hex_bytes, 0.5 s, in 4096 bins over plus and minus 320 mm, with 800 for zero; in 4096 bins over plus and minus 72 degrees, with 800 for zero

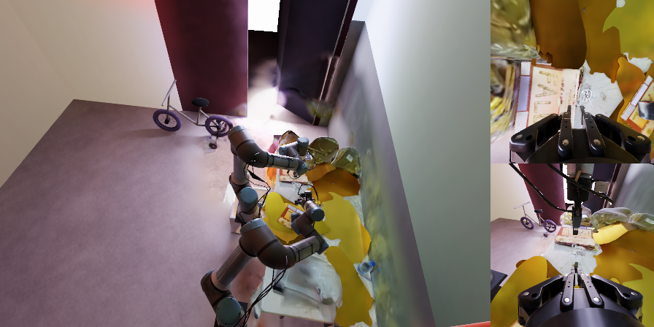R 366 1512 829, -7 71 70, 100 0 10, 8. L 353 1539 1031, -3 99 -15, 9 -15 -99, 21. Camera 1626, 0 81 59, 100 0 0

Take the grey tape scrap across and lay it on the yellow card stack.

800800800800800800FFC7EEA7F7AD54382A80DC49
